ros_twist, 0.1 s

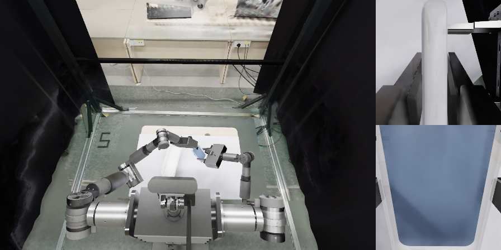R 434 -129 201, 35 74 -57, 91 -42 1, 73. L 454 -88 249, 10 -64 -76, -34 -74 58, 11. Camera -152 -45 1419, 55 1 -83, 3 -100 1

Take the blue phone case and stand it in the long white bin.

right_twist: {linear: {x: 0.000, y: 0.000, z: 0.000}, angular: {x: 0.00, y: 0.00, z: 0.00}}
right_gripper: {position: 0.080}
left_twist: {linear: {x: 0.000, y: 0.000, z: 0.000}, angular: {x: 0.00, y: 0.00, z: 0.00}}
left_gripper: {position: 0.000}
